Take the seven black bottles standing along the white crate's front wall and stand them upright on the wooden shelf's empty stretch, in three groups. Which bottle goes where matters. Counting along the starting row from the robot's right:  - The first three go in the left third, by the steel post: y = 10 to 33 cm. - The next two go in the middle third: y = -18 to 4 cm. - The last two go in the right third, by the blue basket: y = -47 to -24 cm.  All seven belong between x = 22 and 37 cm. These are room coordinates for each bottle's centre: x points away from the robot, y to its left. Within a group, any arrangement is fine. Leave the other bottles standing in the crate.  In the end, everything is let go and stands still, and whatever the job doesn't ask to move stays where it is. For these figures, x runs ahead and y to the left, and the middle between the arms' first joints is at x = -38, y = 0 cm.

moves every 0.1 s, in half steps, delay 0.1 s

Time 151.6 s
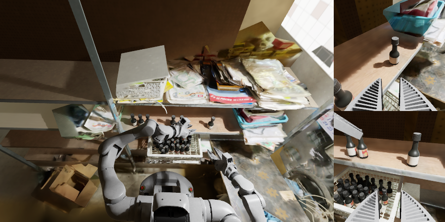C552 R585759369475548584596501528043e604735217 L552736399564561547558501419034e419701343

L430524478e431490456
L429520487
L429524485
L431528484502498500500
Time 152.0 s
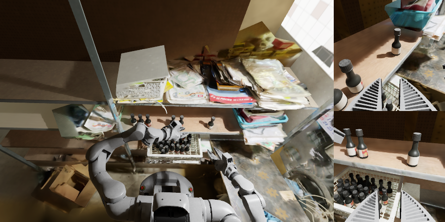C552 R585759369475548584596501528043e604735217 L539739395565561546557501418034e406700334

L431532486502494500500
L431540484500494500500
L435538486498494500500
L435544488498492500500
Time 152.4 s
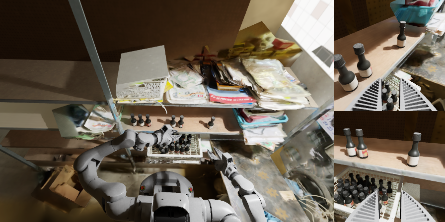C552 R585759369475548584596501528043e604735217 L525745391564560549559502420034e394701320

L436546490500490500500
L437548487498490500500
L442554491498486500500
L443560497500484500500
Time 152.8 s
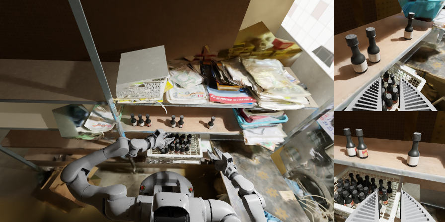C552 R585759369475548584596501528043e604735217 L515751390561559553564502423034e387699308

L447558496498484500500e484498448
L453564497498482500500e492516461
L459578494496478501500
L465574493496480499500
